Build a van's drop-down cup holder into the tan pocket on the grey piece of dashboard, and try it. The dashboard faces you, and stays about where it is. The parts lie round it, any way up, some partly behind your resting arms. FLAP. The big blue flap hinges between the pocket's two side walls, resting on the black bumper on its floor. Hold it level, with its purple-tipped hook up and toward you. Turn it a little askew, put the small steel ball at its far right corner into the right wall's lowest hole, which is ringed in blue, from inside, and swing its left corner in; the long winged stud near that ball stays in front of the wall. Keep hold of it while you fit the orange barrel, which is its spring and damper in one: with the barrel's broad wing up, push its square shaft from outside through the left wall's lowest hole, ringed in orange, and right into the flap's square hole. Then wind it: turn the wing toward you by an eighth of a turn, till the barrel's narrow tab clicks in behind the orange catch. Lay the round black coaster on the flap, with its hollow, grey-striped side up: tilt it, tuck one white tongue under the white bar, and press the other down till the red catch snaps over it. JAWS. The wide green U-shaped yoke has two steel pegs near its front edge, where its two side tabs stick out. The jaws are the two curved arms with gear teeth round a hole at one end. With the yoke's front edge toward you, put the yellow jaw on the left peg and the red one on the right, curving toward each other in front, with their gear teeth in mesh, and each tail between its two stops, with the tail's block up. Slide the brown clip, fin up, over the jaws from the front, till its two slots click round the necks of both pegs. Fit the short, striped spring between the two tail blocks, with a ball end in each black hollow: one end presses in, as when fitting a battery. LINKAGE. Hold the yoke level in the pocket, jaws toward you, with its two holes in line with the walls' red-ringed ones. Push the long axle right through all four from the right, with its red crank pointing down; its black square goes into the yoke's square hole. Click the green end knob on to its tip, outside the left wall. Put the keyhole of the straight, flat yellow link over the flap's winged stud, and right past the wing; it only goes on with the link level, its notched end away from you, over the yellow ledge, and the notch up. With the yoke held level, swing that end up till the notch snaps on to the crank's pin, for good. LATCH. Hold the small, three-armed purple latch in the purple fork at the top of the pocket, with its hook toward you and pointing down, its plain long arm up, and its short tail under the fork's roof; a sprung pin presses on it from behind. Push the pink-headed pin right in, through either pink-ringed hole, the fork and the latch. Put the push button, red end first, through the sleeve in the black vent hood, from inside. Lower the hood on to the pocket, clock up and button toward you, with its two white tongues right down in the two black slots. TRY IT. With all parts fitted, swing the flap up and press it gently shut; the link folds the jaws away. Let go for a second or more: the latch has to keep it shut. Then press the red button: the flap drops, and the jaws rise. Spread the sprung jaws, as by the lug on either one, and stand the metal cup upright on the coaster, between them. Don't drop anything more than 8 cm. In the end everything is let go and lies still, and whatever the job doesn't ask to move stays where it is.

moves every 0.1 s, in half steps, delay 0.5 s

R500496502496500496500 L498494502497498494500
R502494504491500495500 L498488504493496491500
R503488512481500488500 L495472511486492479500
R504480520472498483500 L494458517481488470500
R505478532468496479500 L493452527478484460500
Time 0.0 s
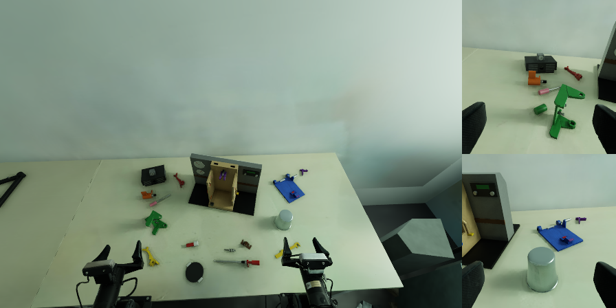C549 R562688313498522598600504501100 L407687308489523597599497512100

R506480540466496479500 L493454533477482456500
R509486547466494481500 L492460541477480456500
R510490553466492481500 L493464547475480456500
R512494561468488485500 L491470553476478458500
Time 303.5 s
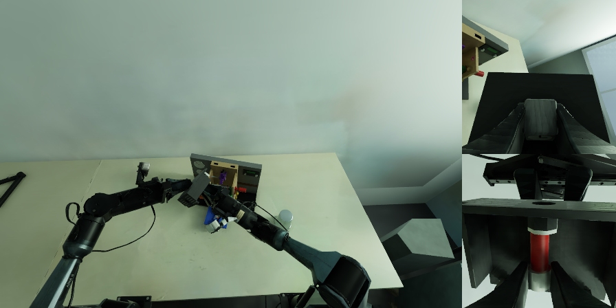C549 R474635336418464544528407478020 L468632335584526548543415471026

R485502469
R482502466502492500490
R480502460504492500490
R478502458504490498490
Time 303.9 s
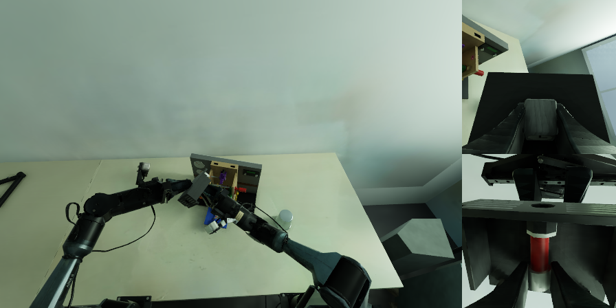C549 R474635336419464547528407478020 L468632335584526547543414470026

R475500452506488497490
R473502449506488497490
R470502447506486497490
R500500500500500500490
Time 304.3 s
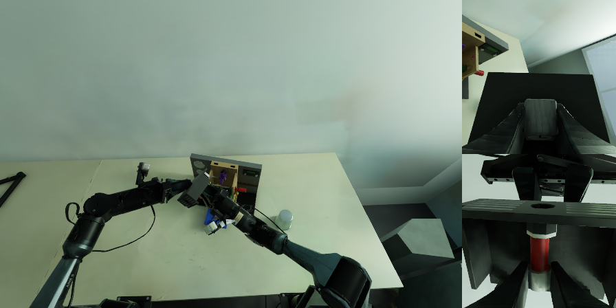C549 R474635335421464549529407478020 L467632335584526547543414471026

L500500504
R497500494 L500500504
R495500494
R495500492
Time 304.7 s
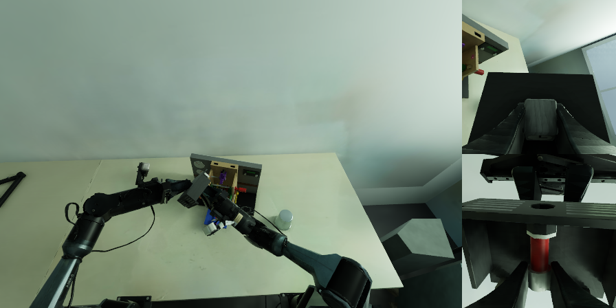C549 R474635335422464551529407478020 L467632334584526547543415470026

R495500492
R496500496502494498490
R498498498504490498490
R500496500506488497490
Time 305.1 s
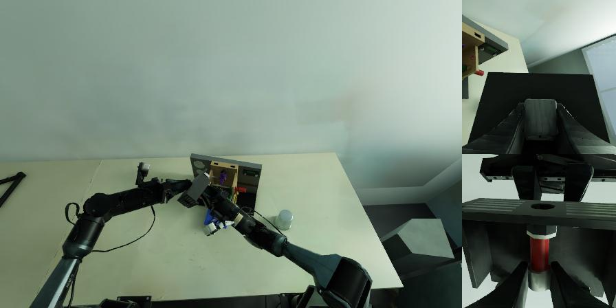C549 R474635335422464551529407478020 L468632335584526547543415470026

R500496504506486497490
R500496502504490500490
R500498500502494502490
hold
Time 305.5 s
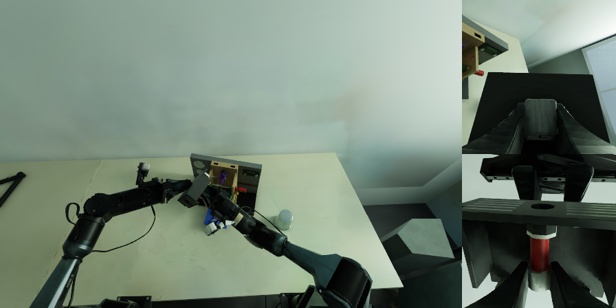C549 R474635335421464550529407478020 L468632335584526547543415470026

hold
hold
hold
hold
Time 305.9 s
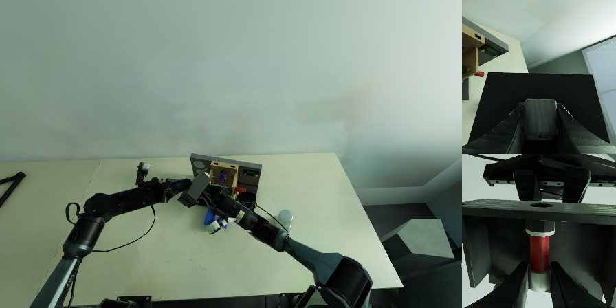C549 R474635335418465545528407478020 L467632335584525548543415470026

hold
hold
hold
hold
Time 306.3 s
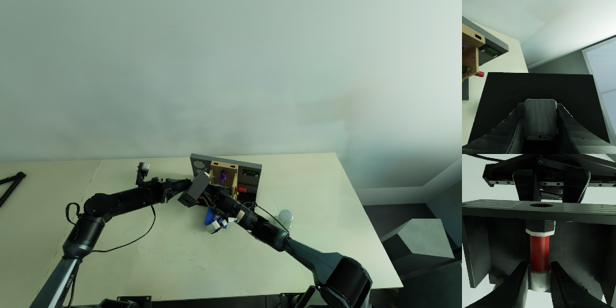C549 R474635335418464544528407478020 L467632335584525548543415470026

hold
R500498498
R500498496
R497498492
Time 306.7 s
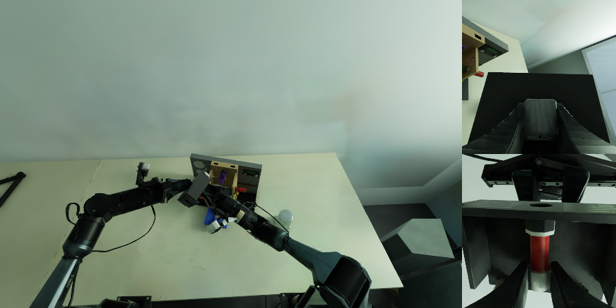C549 R474635336418464544529407478020 L468632335584525548543415470026

R495500490
R493500487
R492500483
R490502479
R487504473
R487502475
R485502471
R482502466
R482502464502496496490
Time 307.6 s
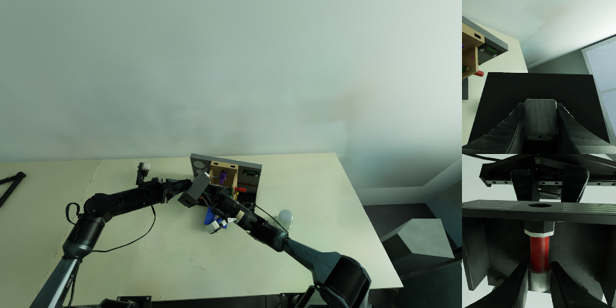C549 R474635335419463545530407478020 L468632335584525548543415470026

R480502460502494496490
R475502456504492496490
R500500500500500500490
hold
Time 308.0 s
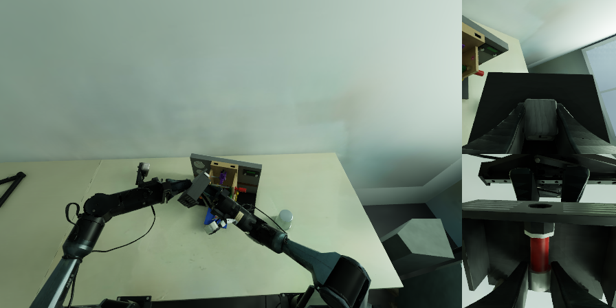C549 R474635335420463547530407478020 L467632335584526548543414470026

R498500496
R498500496
R498500496
R497500494
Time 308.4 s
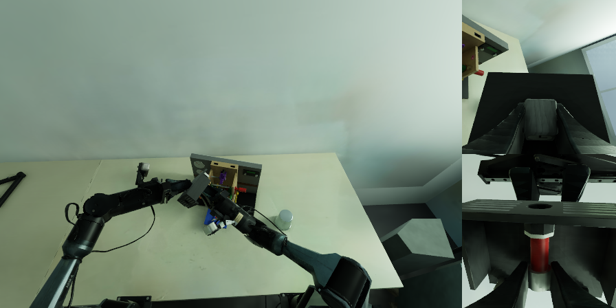C549 R474635335421463549530407478020 L467632335584526547543415470026

R497500494
R497502494
R499502494502498498490
R501502494502496498490
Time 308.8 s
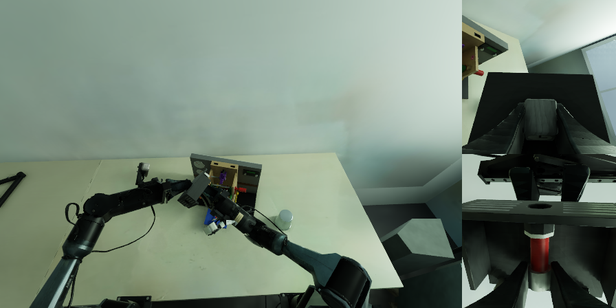C549 R474635335421463549530407478020 L468632335584525547543415470026

R502504496502496496490
R504504496502496496490
R504504496502496496490 L498498504
R504504496 L498498502
R504502496 L498496502
R504500496 L498496502
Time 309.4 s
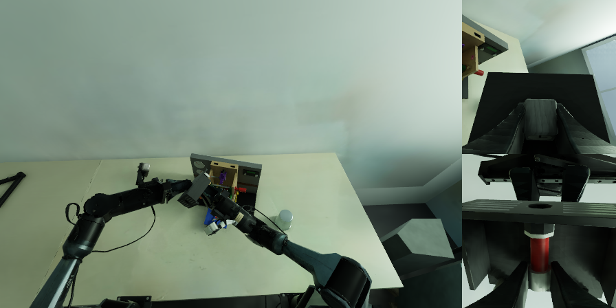C549 R474635335420463548530407478020 L468632334584526547543414470026

R504500496 L498496502
R504502496
R502500496
hold
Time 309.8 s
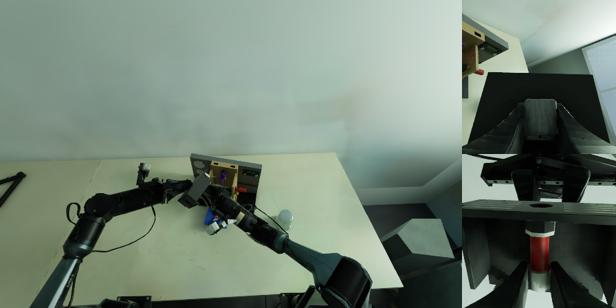C549 R474636335419464546529407478020 L468632335584526547543414471026

hold
hold
hold
hold
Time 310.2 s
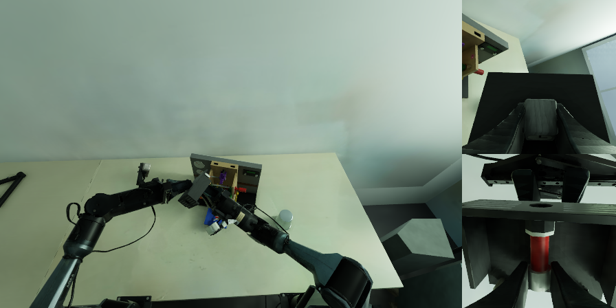C549 R474635335419464546529407478020 L468632335584526547543414471026

hold
R500504500
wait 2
R502502500
hold
R504502504 L502500496
R506502503 L502500496
R506502503 L502500496
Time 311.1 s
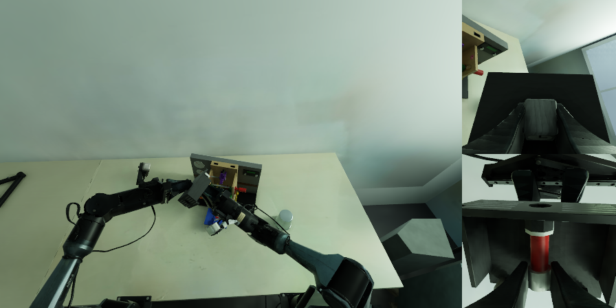C549 R475635335419464546529407478020 L468632335584526547543415470026

R507502505 L502500496
R505502506
R505502506
R505502506
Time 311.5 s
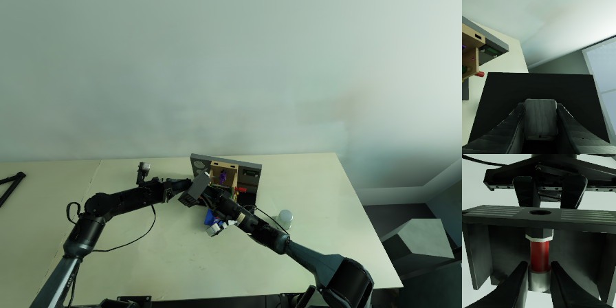C549 R474636334418464545529407478020 L468632335584526548543415471026

R505502506
R502502504
R502502504
R502502504
R502502504
R502502504
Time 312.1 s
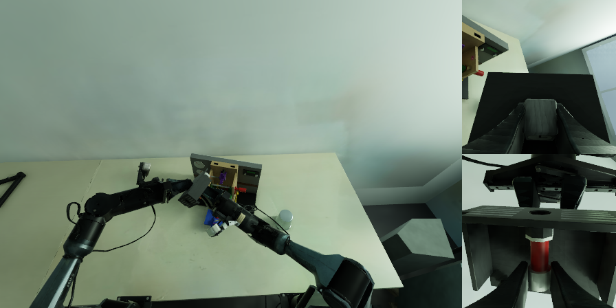C549 R474636334418464545529407478020 L468632335584526547543415470026

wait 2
R500502502
R498500502
R496500500
R494500499500500500490
R491500493
R489500489
R489500491
R486500485
R484500482
R484500482
R482502478
R479502474
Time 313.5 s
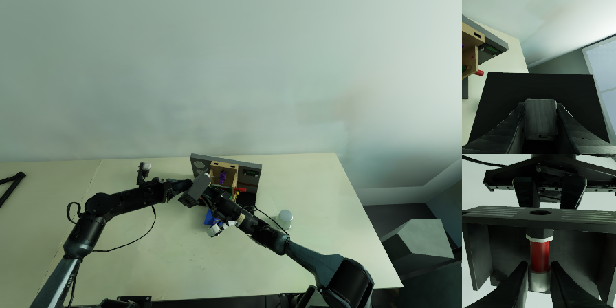C549 R474636333419464546529407478020 L468632335584526547543415471026

R479502474502494498490
R477502472502494496490
R475502468504494496490
R475502470504494496490
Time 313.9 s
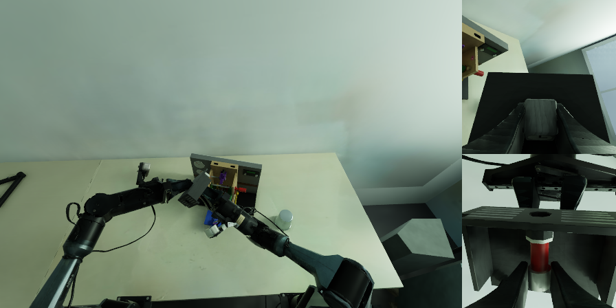C549 R474636333420463547530407478020 L468632335584526548543415470026

R475502470504492496490
R475502470504490496490
R475502470504490496490
R475502470504490496490
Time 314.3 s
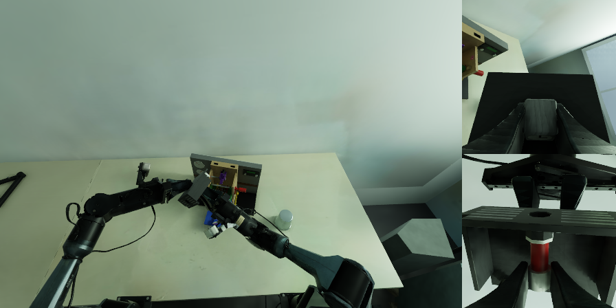C549 R474636333421463549530407478020 L468632335584526547543415470026

R475502470504490496490
R500500500500500500490
hold
R498500496
R498500496
R496500498502498500490
R496500498502496498490
R496498500504490498490
R494498503506488495490
R492496503508486495490
R493496507508486495490 L496498504
R493496507504488498490 L496498502
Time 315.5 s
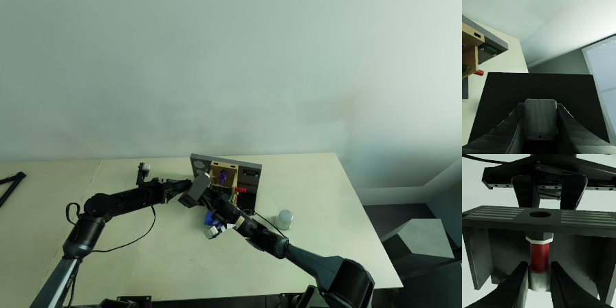C549 R475636333421463549529407477020 L468632335584526547543415470026

R492496503502492500490
R494498501
R494498499
R494496499
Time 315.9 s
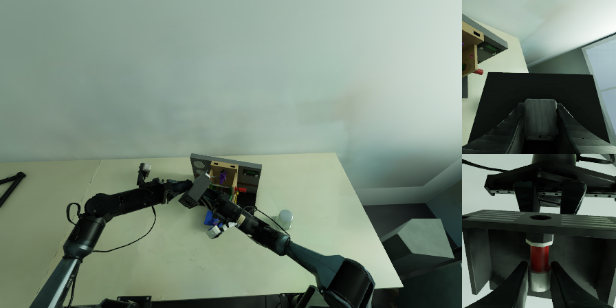C549 R474636332416464541528407476020 L468632334584526547543415470026

R489498493
R489498491
R491500489
R493500493
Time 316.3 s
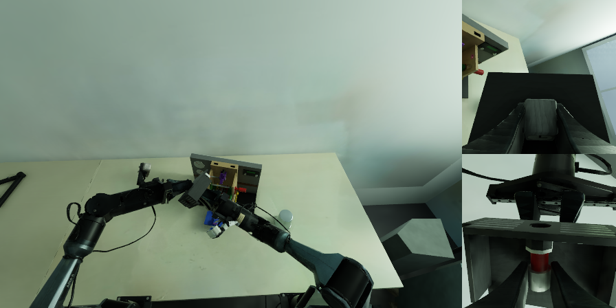C549 R473636331414465538528407477020 L468632335584526547543415471026

R496500496
R498500496
hold
hold
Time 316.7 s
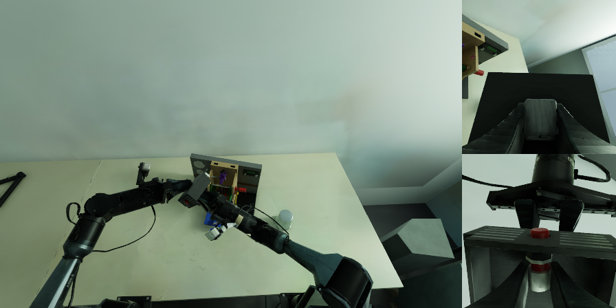C549 R471636329414465537528407476020 L468632335584526547543414471026

hold
hold
hold
hold
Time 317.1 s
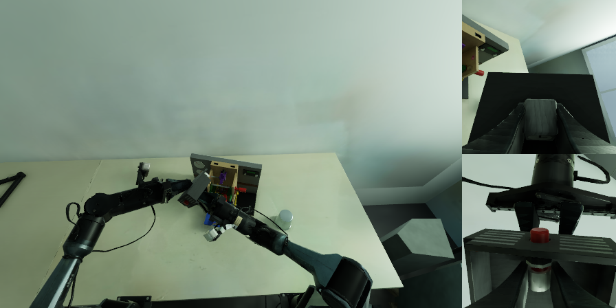C549 R471636329415464538529407476020 L468632335584526548543414471026

hold
R496500496
R493500495
R493500495
